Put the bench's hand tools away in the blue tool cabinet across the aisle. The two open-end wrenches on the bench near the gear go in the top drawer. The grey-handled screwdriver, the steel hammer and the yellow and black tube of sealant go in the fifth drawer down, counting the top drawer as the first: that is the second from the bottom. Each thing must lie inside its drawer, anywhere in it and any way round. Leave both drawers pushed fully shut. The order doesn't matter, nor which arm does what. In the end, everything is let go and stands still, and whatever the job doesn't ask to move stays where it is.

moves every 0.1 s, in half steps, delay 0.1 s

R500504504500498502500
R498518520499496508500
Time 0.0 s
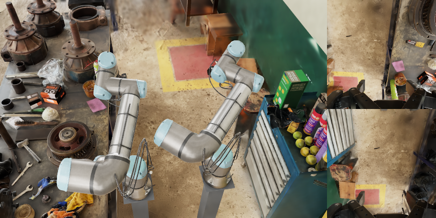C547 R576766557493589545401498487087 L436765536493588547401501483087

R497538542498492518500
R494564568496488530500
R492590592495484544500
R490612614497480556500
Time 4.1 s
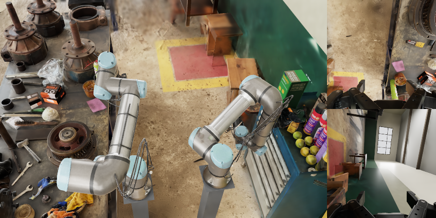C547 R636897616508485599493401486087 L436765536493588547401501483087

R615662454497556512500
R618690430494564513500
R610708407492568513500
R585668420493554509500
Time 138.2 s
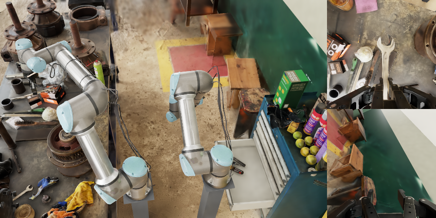C547 R575890627575514565531406484056 L322791548488599493538499407013

R546680403475506505500
R566750345463510507500
R550696371471508506500
R563738320463510509500
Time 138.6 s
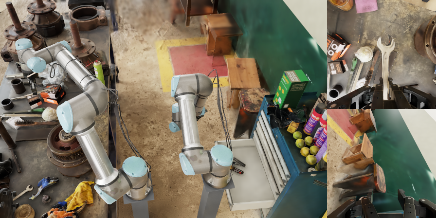C547 R581914613576524560533406495056 L322791548488599493538499407013

R548680357471508506500
R553706315465510510500
R540652356473508507500
R543668322469510508500
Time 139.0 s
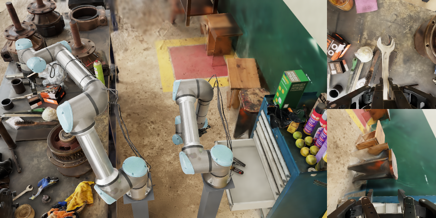C547 R587938594578534553536407506056 L322791548488599493538499407013

R543670302467512508500
R533634337473510507500
R531626335475510507500
R525604352477510507500
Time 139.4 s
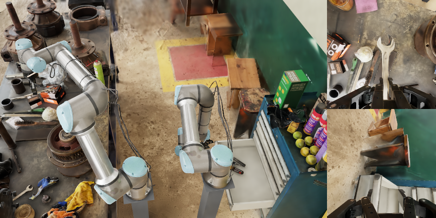C547 R592956574579542546539409515056 L322791548488599493538499407013

R519582377481508506500
R513556413487506504500
R509534445492504503500
R504518470
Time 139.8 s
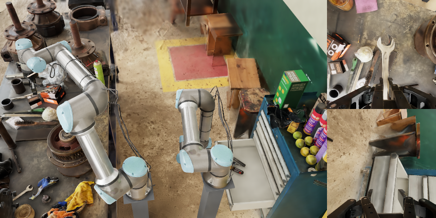C547 R594965561579547540542412520056 L322791548488599493538499407013

R502510484
R501506492
R501504494
hold
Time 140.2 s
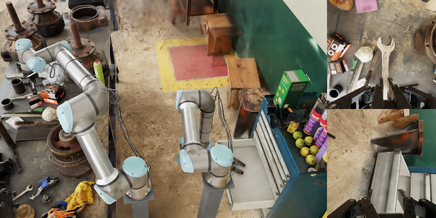C547 R594966559579547539542412521056 L322791548488599493538499407013

hold
hold
hold
hold
R506498503500498500460
